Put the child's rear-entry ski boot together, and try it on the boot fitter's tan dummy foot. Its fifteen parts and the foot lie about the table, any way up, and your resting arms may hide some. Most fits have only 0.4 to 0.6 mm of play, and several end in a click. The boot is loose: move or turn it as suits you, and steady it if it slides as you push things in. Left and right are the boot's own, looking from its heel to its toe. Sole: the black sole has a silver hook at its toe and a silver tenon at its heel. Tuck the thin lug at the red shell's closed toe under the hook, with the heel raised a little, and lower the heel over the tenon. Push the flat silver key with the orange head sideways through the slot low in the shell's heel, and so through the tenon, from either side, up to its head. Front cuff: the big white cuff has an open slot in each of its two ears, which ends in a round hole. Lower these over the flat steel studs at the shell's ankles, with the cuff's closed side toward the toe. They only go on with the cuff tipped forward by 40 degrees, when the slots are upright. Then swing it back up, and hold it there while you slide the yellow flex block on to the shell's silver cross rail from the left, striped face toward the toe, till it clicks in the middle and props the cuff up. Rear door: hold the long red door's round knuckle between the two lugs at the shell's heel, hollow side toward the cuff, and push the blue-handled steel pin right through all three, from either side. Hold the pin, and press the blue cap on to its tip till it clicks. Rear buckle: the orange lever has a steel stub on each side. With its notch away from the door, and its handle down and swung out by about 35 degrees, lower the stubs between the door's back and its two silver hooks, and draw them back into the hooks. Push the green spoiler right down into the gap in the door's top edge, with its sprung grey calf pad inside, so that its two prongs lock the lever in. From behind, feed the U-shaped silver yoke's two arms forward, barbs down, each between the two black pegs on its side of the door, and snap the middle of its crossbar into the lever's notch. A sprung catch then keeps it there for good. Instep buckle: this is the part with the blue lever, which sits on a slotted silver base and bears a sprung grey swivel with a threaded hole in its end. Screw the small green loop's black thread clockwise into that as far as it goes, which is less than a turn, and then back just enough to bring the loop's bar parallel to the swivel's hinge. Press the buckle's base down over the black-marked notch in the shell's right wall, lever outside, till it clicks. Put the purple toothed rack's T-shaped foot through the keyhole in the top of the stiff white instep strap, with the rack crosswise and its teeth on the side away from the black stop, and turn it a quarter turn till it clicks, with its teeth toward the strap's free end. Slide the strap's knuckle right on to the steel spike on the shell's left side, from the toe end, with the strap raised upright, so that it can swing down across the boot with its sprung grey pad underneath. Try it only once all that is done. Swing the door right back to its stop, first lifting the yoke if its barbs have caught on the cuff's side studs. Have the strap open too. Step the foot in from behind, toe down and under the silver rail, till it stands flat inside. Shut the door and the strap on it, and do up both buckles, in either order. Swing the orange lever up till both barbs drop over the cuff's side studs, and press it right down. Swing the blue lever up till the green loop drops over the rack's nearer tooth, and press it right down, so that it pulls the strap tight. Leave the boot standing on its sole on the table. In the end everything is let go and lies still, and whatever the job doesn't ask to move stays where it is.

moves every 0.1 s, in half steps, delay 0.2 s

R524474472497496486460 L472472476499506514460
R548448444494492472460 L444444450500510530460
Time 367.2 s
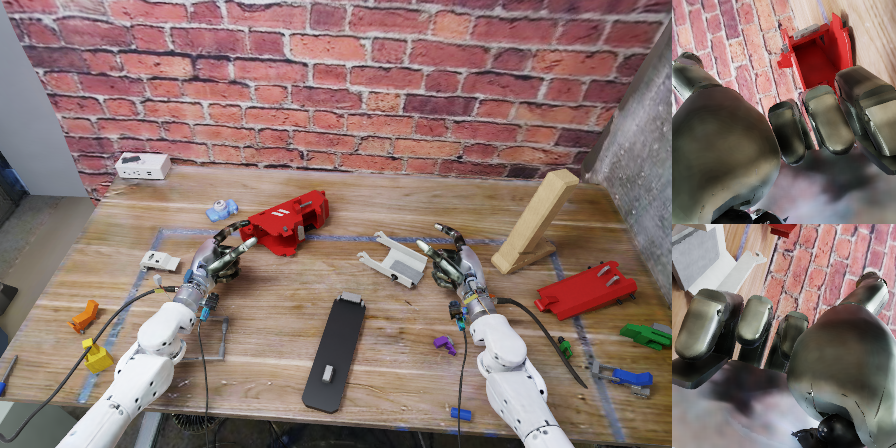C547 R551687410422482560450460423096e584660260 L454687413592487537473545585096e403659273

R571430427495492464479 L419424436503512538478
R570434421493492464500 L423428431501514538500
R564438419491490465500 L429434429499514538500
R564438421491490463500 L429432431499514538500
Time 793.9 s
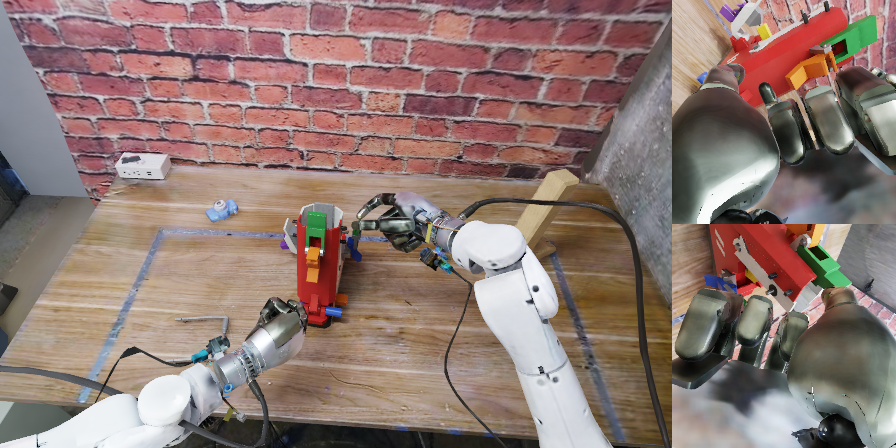C547 R512648388408535516470462412027e580657275 L471687368480528594594479526021e374633265

R520488495495502510500 L436504529494476500500
R516492493495502512500 L432500529494472498500
R514492493495500514500 L432498527494470494500
R510496493497500512500 L449496520496478494500
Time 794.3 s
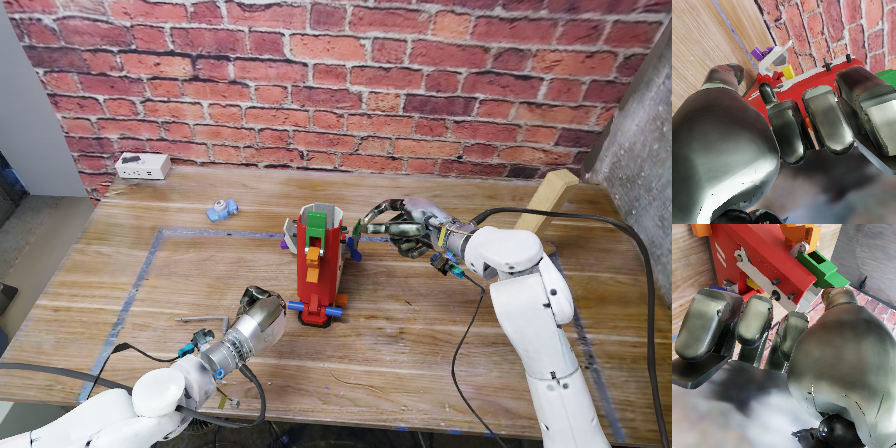C547 R515648386405529515473456415027e579659273 L458688374464532587588480544021e373632264

R514496493497500512500 L451494518495476490500e503512488
R511498489493500515500 L443496518493470486500e507518485
R511500487493500517500 L445498512491466481500
R507500487493498519500 L452500506490468479500
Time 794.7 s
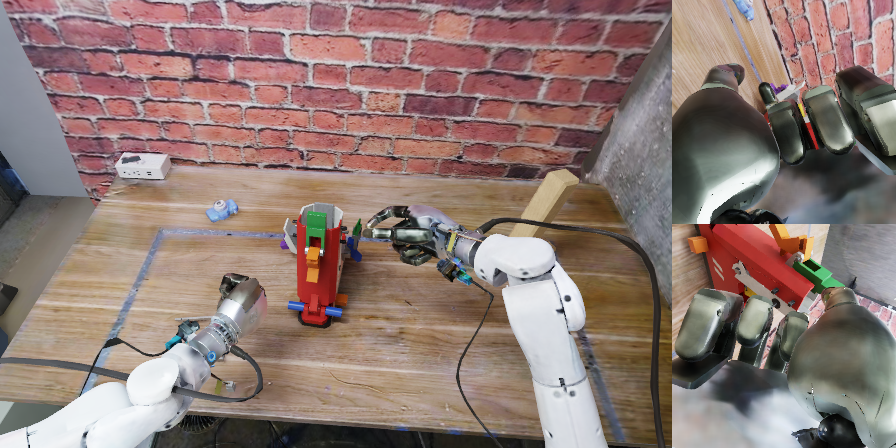C547 R517649383403521512479449417027e578660270 L447687378450539578576476561021e374633263

R505502486495498518500 L464504499488470477500
R507502487495498518500 L471506494488472475500
R503502486495498518500 L479510489488472475500
R503500486495498518500 L481514485486472475500
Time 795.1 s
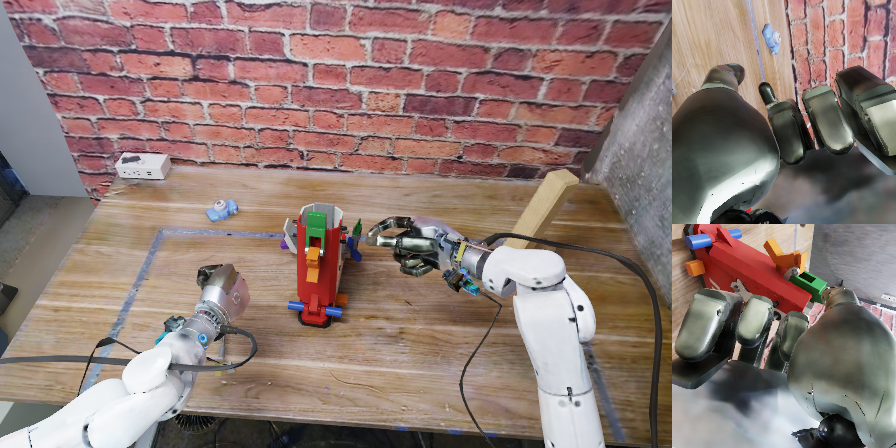C547 R517651379401508508489442419027e576663266 L437688379441555559553472580021e376637261

R499500484497498520500 L488520479484474475500
R499500486497498520500 L490520475486474475500
R497500482499498520500 L496526468484476475500
R495494482503500520500 L499532464482476473500
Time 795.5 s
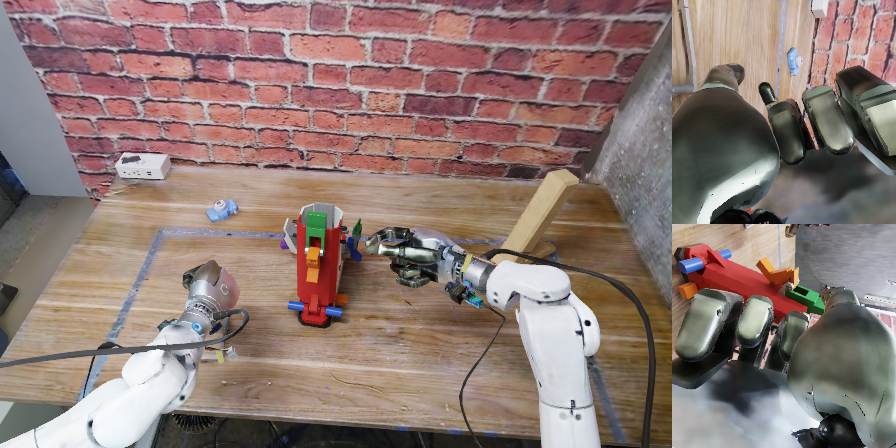C547 R516652375400495505499439421027e573666261 L433692374443571541532474591021e378641260

R493494480503500520500 L503534462480476475500
R493496480501500520500 L505534458480476475500
R490490479503502520500 L511534455478478476500
R490486479505504518500 L511532457480480479500
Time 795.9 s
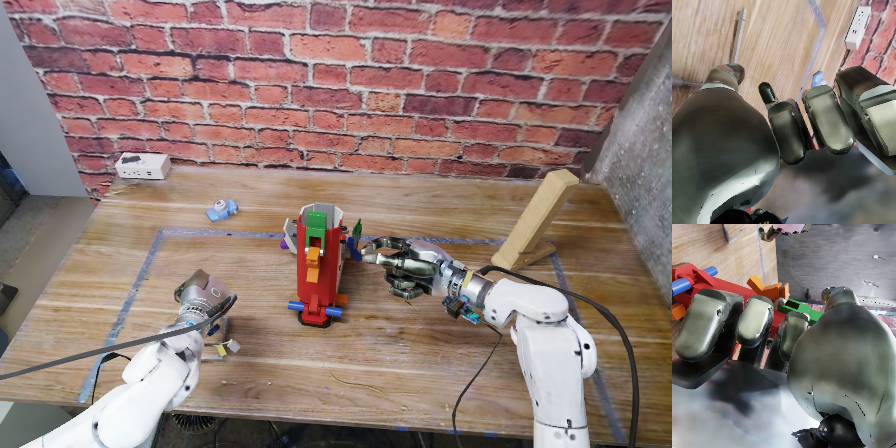C547 R514652371401484504507440421027e569668255 L433699368449583523514482597021e380645258

R493486484505506512500 L510520469487486487500
R495488490505506508500 L508520475489490491500
R498486494505504508500 L506520477491492491500
R498486496502502506500 L505520480493494492500
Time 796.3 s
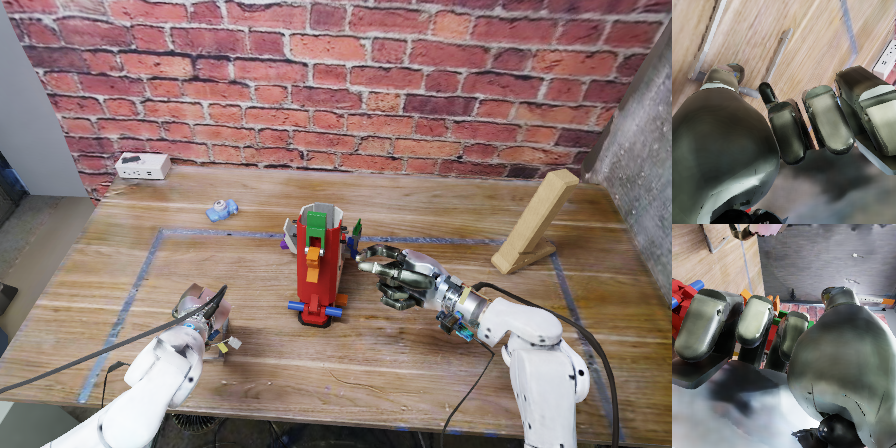C547 R512651367403475505510442419027e564670250 L434704361457590508502492600021e383648257

R500488498502504504500 L501518484494496494500
R500488498504504504500 L501516486494496496500
R502488498504504504500 L499514488496496496500
R502490500502502504500 L501514488496496496500
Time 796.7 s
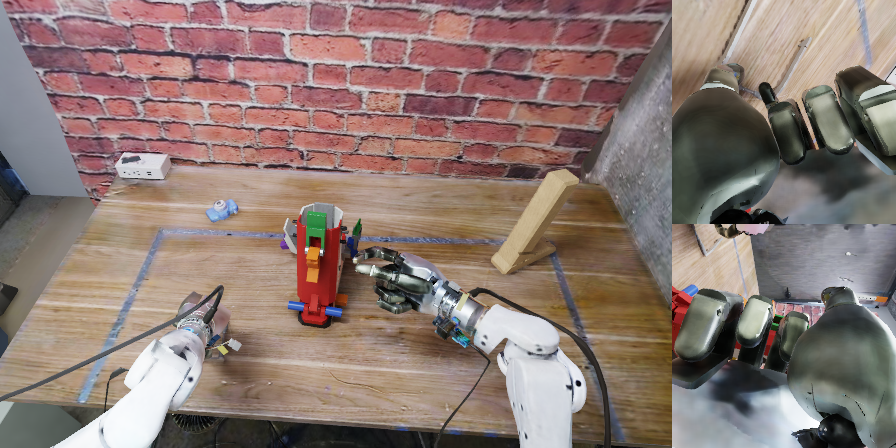C547 R511650365404472506512443419027e561671247 L435707358460592503498497600021e384649255

R502488502502502504500 L501514488496496496500
R502488502 L501512490496496496500
R502490502 L501508492
R502490504 L500504496
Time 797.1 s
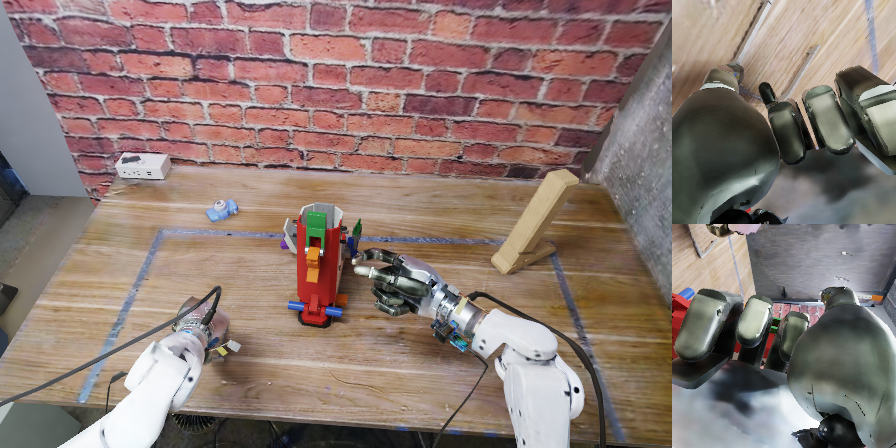C547 R510650364405470506513443419027e560671246 L435709356463593499496499600021e384650255

R504490506
R504490506
R504490506
R504490506
R504492506
R502492506
R502494504
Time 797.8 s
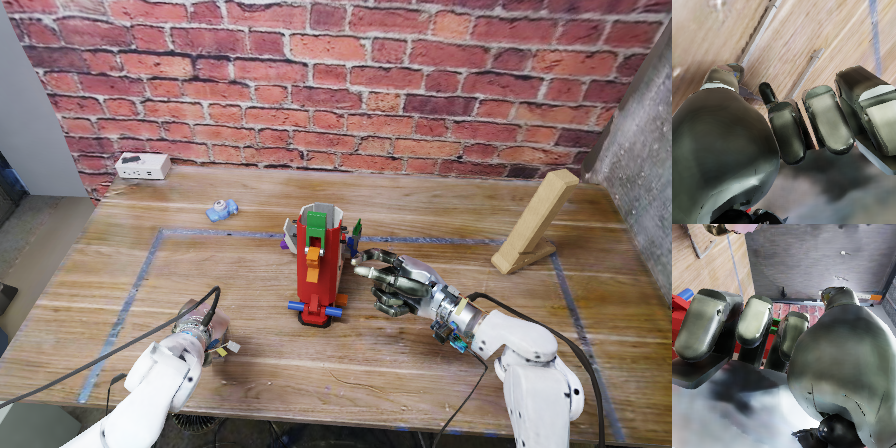C547 R510649364405470506512444418027e560671245 L435710355463593499495500600021e384650254

R502494504
R502496504
R502496502
R502494502
R502496504
R500496504
R500496502
R500496502
R502496502
R502496504 L494516498
R500496504 L490528499
R500496502 L486530495498498500500
R500496502 L490526497
R502496502 L492520497
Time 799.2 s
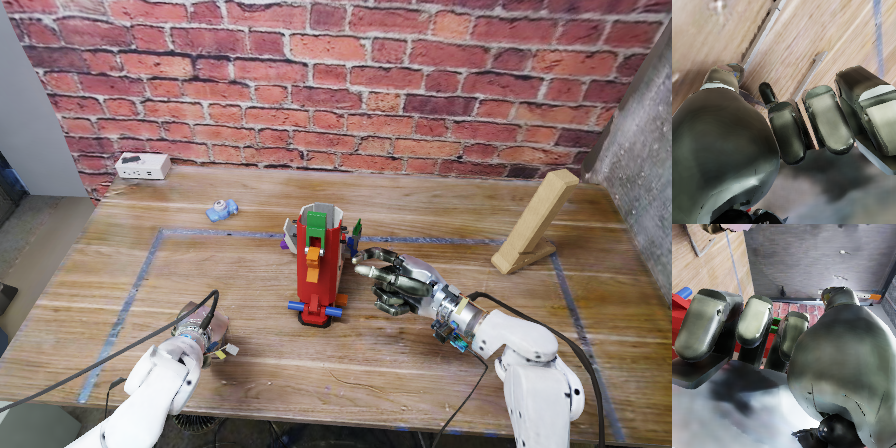C547 R511649364405470506512444418027e560671245 L433714355463593498495500600021e384650253

R502496504 L494518496
R500496504 L494516496
R500496502 L494516498
R500496502 L494516498
